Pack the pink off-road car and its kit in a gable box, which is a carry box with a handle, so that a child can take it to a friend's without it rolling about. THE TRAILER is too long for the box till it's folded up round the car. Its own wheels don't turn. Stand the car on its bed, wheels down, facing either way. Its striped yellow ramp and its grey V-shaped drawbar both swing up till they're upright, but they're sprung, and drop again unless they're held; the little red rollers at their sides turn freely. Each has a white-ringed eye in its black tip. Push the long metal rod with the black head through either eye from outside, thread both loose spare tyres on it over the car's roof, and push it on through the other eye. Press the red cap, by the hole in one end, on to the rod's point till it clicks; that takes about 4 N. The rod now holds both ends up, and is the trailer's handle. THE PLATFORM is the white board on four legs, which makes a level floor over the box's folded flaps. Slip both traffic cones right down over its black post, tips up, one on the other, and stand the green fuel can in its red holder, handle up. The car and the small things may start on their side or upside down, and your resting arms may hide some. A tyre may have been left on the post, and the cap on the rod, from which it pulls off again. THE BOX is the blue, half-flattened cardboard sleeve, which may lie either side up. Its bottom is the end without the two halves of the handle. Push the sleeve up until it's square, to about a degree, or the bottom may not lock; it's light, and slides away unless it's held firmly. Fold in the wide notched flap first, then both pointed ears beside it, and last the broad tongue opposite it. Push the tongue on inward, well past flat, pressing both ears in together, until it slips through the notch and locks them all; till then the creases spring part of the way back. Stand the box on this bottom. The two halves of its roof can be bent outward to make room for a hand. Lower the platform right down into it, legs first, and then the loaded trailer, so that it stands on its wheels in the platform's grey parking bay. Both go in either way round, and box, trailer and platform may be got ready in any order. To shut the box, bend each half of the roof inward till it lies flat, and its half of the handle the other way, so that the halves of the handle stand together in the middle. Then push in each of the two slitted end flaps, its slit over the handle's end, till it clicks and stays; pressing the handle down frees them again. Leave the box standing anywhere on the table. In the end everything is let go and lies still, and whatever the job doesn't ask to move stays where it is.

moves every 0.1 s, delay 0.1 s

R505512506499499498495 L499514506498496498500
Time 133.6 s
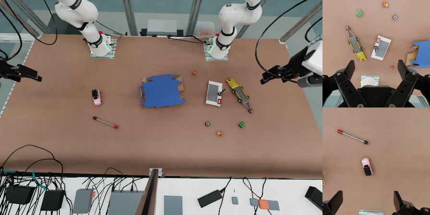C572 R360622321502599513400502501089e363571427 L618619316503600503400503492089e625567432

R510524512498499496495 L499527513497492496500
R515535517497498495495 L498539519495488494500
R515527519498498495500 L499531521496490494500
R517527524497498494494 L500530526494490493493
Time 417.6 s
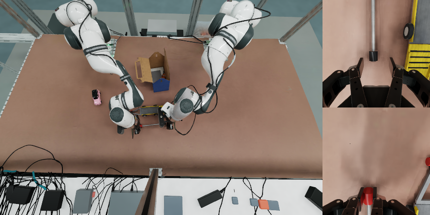C572 R462733289513599500491501600020e405628392 L508728295475597498488499599056e587620390

L497510496
L498507496
L498507496
L498508496
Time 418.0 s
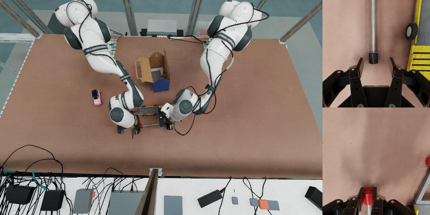C572 R462733289513599500491501600020e405628392 L508731295475597498488499599056e587622390

L498509496
L498508497
L498505497499501501492
L499503497499501501492
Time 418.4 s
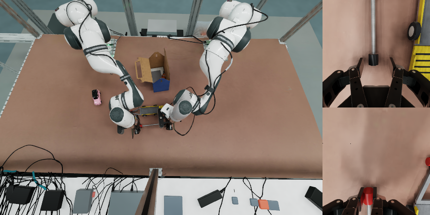C572 R462733289513599500491501600020e405628392 L508733295475597498488499599056e586624389

L499501496498501501492
L499500496
L499500497
hold
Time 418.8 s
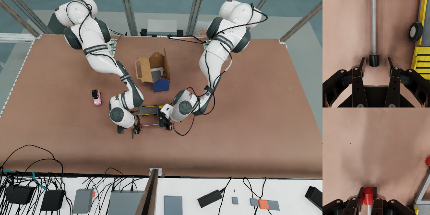C572 R462733289513599500491501600020e405628392 L507733295475597497488499599048e586624389

hold
hold
hold
hold
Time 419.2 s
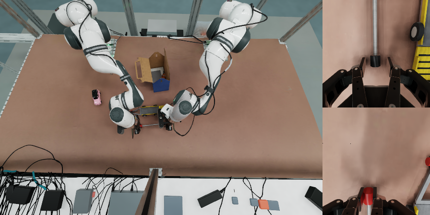C572 R462733289513599501491501600020e405628392 L507734294474597497489500599048e586625389

L501500501501500500492
L501499501501500500492
L501500501501500500493
hold
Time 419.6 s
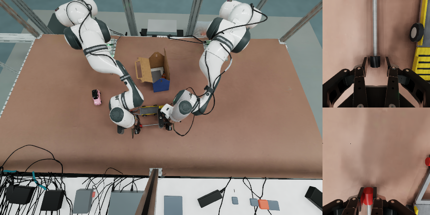C572 R462733289513599501491501600020e405628392 L507733294474597497489500599040e586625389

hold
hold
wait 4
L501500501500500499492
L501500501500500499492
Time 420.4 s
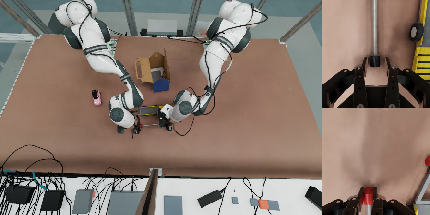C572 R462733289513599501491501600020e405628392 L507733294474596497489500599040e586625389

L501500500500500499493
hold
hold
hold
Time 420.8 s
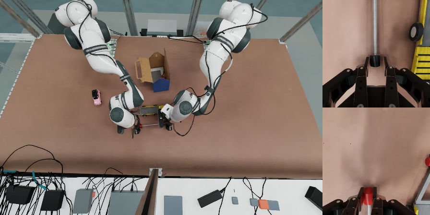C572 R462733289513599501491501600020e405628392 L507733294474597497489500599032e586625389

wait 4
L500501500500500500468
L500501500500500500468
L500501500500500500470
L500501500500500500480
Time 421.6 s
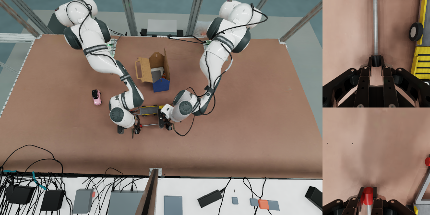C572 R462733290513599501491501600020e405628392 L507733294474597498489500599020e586625389

L500501500500500500480
L500501500500500500480
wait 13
R500498500 L500500500
R500497500 L500498500
R495497499
R491497499
R486497499
R482497498
R478497498
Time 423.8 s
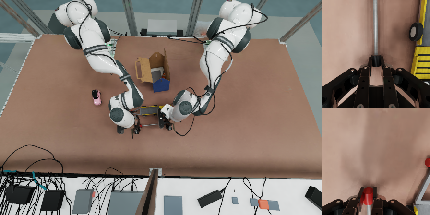C572 R461733289513599501490501600020e404628392 L507733294474597498489500599020e586625389

R475497497
R467496497
R464496497
R459496497
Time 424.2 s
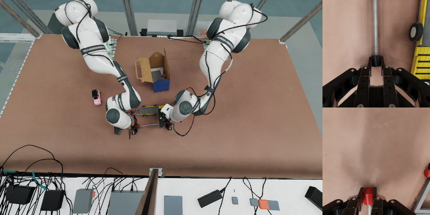C572 R455733288513599501490500599020e402626391 L507733294474597498489500599020e586625389

R461495499
R468495501
R473495503
R478495503
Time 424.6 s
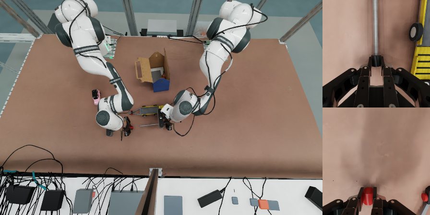C572 R444733286512599502490499599020e398622390 L507733294474597498489500599020e586625389

R482494503
R485494503
R487494502
R488494502
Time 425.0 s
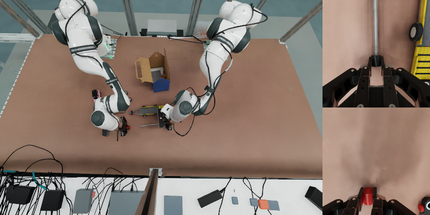C572 R438733287512599502490499599020e396620390 L507733294474597498489500599020e586625389

R492495502
R493497501
R493499501
R493500501
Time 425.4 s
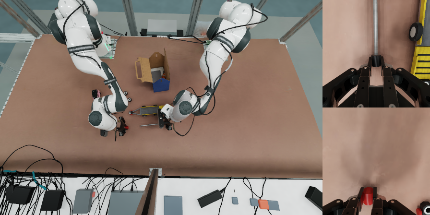C572 R436733287512599502490499599020e396619390 L507733294474597498489499599020e586625389

R494500501
R495500502
R496500502
R497500502
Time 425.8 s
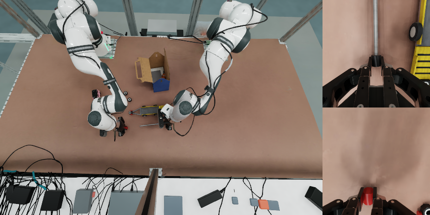C572 R435733286512599502490499599020e395619390 L507733294474597498489499599020e586625389

R497500502
R497500502
R498500503
R498499503
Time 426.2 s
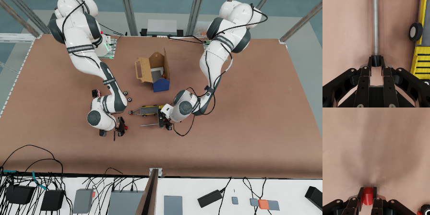C572 R434733286513599501490500600020e395618390 L507733294474597498489499599020e586625389

R499499503
hold
hold
R502499499
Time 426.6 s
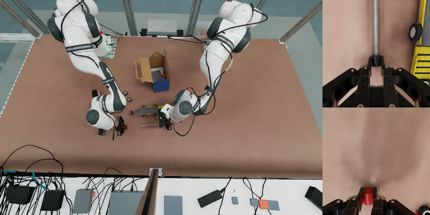C572 R433733287513599501491500600020e395616391 L507733294474597498489500599020e586624389

R502499499
R502499499
R502499499
R502499499
R502499499
R501499498
hold
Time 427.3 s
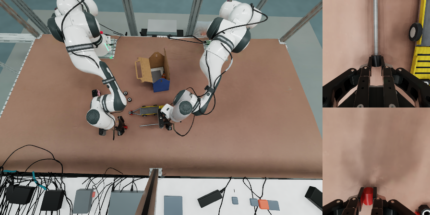C572 R434733287513599501491500600020e395616391 L507733294474597498489500599020e586624389

hold
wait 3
R501500499500500500514 L502487501
L503474502
R501501499500500500525 L516471509
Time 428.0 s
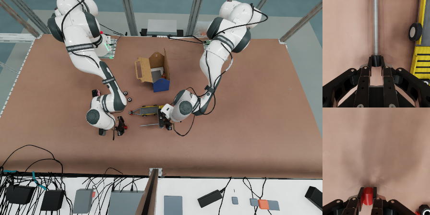C572 R434732287513599500491501600022e395616391 L507732294474597497489500599020e587623389

R500501500500500500520 L529472516
R500501500500500500510 L538478522
R499491500 L543484526
R497482500 L544487529
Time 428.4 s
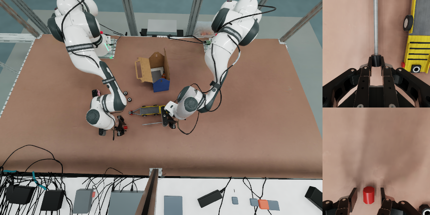C572 R434732287513599500491501600044e395616391 L515724296475597497488500599020e590613391

R496473501 L541489530
R490472508502495501500 L539488531500502502490
R484476517504490502500 L538487531500502503490
R479481523504486502500 L536486530499502503490
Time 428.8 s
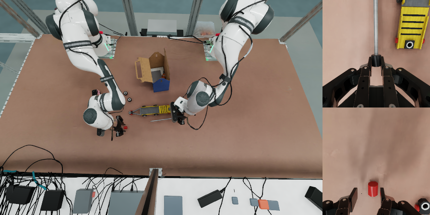C572 R434726285514599500489502599044e394614392 L529722303477597498488499599020e597600395

R475487527504484503506 L536486529499502503490
R471490530505482503506 L536486528499502503490
R469491532505481504506 L535486527499502503490
R469491533505481504500 L535485526499502503490
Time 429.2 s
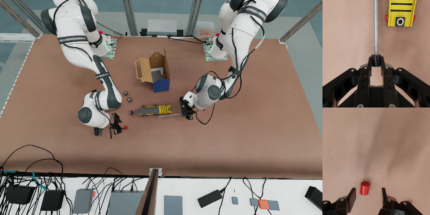C572 R429722290513599504474500597050e393609394 L543720310477597498488499599020e604591400

R470490534505480504500 L535485525499501503490
R471490534505480503500 L534485524498501503490
R472489534505480503506 L534485523498501503490
R472489534506480502506 L534485523498502503490
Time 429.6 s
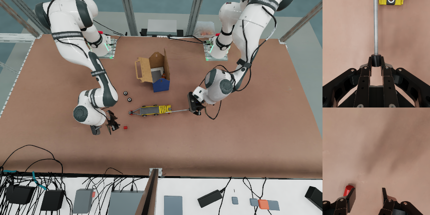C572 R422721296510599509456496590050e390604395 L556717317476597499488498599020e610583406

R473489534506480502506 L533484523498502503490
R473489534506480502500 L533484522497502502490
R473489533505480502500 L534484521497502502490
R473489533505480501500 L533484520497502502490
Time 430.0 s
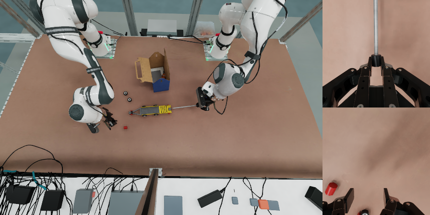C572 R416719303507599515440492580056e388600397 L569714324476597500488497599020e615577413

R470488537506478501505 L520486513497501502490
R466486540507475500505 L507489506497501502490
R464485542508473500508 L496491500497501502490
R463484543508472499500 L490494496497502503490
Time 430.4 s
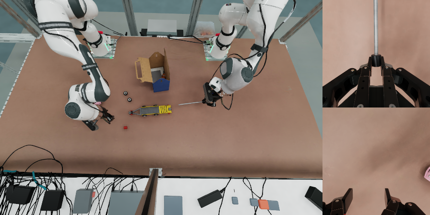C572 R409716310504598521424489565061e385595400 L578712330476597500488497599020e618573419

R463484544509472499506 L489495494497502503490
R463484544509472498500 L490496493497502503490
R463484543509472498506 L493496494498501502490
R463484543509472497500 L496497495
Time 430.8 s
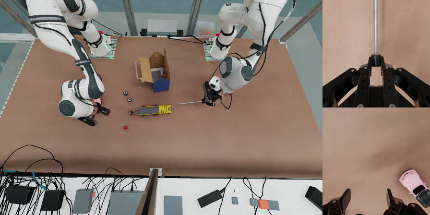C572 R399713320500595530410487541067e381591403 L576711330475597498489499599020e618573419

R463484542509472497506 L498498496
R463484542509472497500 L499499497
R462484542509473496506 L499499497
R463484541509474496500 L499499497
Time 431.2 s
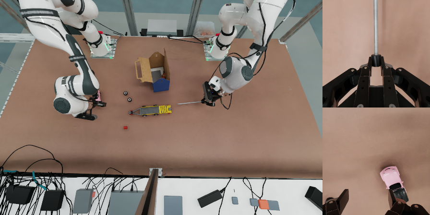C572 R390710330496593538401490514073e378586406 L576711329474597498490500599020e618573419

R472487533507480498500 L499499498
R474488530507481498500
R477490527507481497500
R478491525506482498500
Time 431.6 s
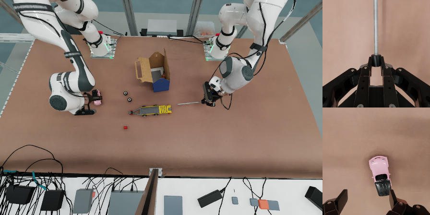C572 R382707338493590544400495494076e375583408 L576710328474596497489500599020e618573419

R479496522505486499505
R482500519503490500505
R484502517503492501505
R486503514502493501500
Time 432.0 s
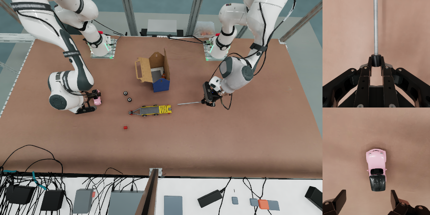C572 R379707342491588547402500482080e374583409 L576710329474596497489500599020e618573419

R486503512501493501500
R487504511501494501500
R487505510500494501500
R488504508500494502500
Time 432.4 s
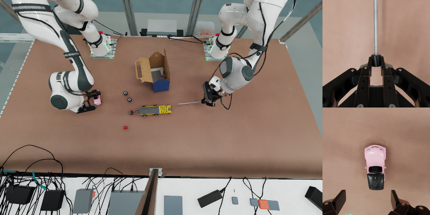C572 R377709345491587549402502479081e374583409 L576710329474596498490500599020e618573419

R489503505499495502500
R491501503499496502500
R492500502498496502500
R492500502498496502500
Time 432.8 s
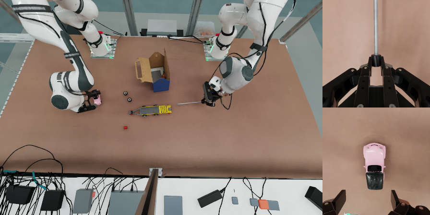C572 R376710346490586550403502478081e373583409 L576710329474596498490500599020e618573419

R491500502499496502500
R493499503499497501500
R495498503
R498498502
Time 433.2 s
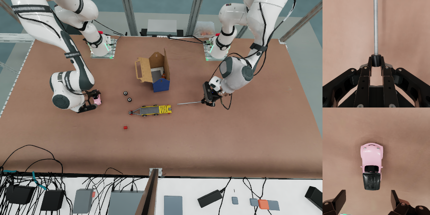C572 R375710346488587549403500475081e373582409 L576710329474596498490500599020e618573419

R499498502
hold
hold
hold
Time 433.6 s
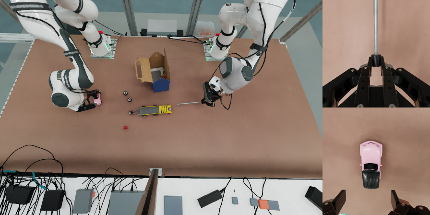C572 R374709346488587548403500474081e372581410 L576711329474596498490499599020e618573419

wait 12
R500516501
R499531503500501500500
R499531504
R498537507
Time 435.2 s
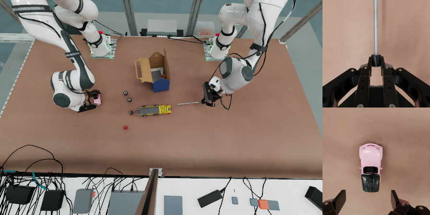C572 R374713347488587547403500474081e372582409 L576711329474596498490499599020e618573419

R498540507
R498531505
R498525505
R498520504
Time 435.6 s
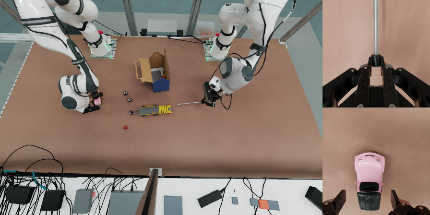C572 R374725348487587548404500474081e373586405 L576711329474596498490499599020e618573419

R499511502500503500493
R499505502500503500493
R499501501500503500493
hold
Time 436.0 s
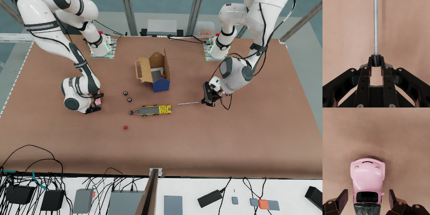C572 R373729349487587548403501474074e373588403 L576711329474596498490499599020e618573419

hold
hold
hold
R502499501
R503499501
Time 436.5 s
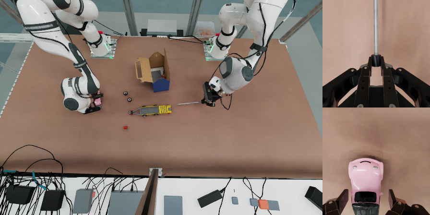C572 R373729349488587548403500474073e373588403 L576711329474596498490499599020e618573419

R503499501
R503499501500501500492
R503499501500501500492
R502499500500500500492
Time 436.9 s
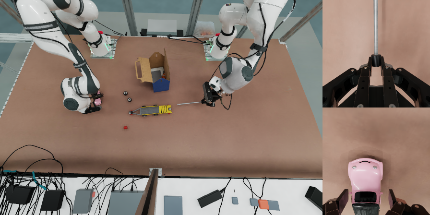C572 R373729349488587548403500476070e373588403 L576711329474596498490499599020e618573419

R502499500
hold
hold
hold
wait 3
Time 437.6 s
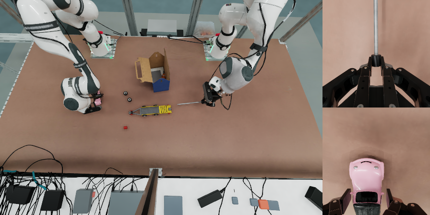C572 R374729349488587548403500476065e373588403 L576711329474596498490499599020e618573419

R500499500500500500493
R499499500500500500493
R499499500500500500493
hold
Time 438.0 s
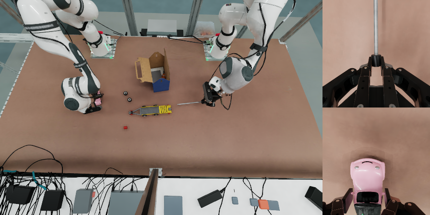C572 R374729349488587548403500476059e373588403 L576711329474596498490499599020e618573419

hold
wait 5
R499500501500500500460
R499500501500500500460
R499500501500500500460
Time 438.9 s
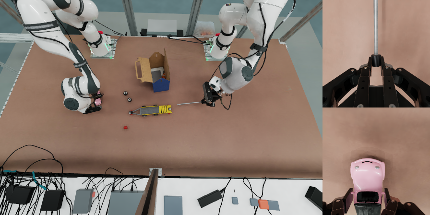C572 R374729349488587548403500476052e373588403 L576711329474596498490499599020e618573419

R499500501500500500460
R499501501500500500460
R499501501500500500460
hold
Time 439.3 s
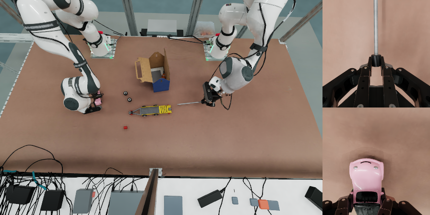C572 R374728349488587548403500476046e373588403 L576711329474596498490499599020e618573419

hold
hold
hold
R506488499499503500490
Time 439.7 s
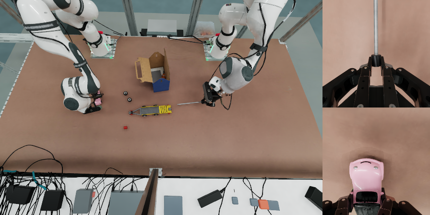C572 R374729349488587548403500476046e373588403 L576711329474596498490499599020e618573419

R512476497498506501490
R526471494496512501490
R538470492495516501490
R539475494496515501490
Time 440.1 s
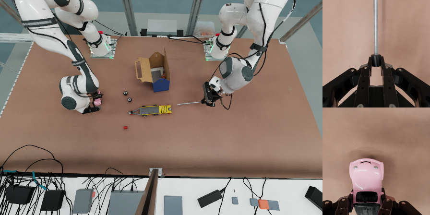C572 R377725347491588546401499483046e373586405 L576711329474596498490499599020e618573419

R542478495496517502490
R545481494497518502490
R541484494497517501490
R543485491497517501490
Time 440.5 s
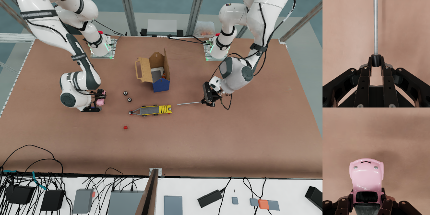C572 R387719345497590543400497499046e375584408 L576711329474596498490499599020e618573419

R545485488496518500490
R544487486496517500490
R547488484496518500490
R549489483496520500490
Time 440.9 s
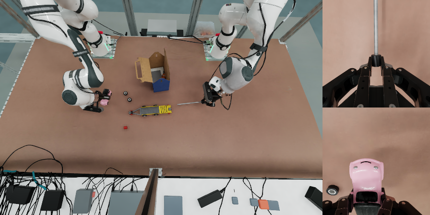C572 R400715343505592539402497520046e377582410 L576711329474596498490499599020e618573419

R544491484497517500490
R546492484497518500490
R549493484497520499490
R543494485497517499490
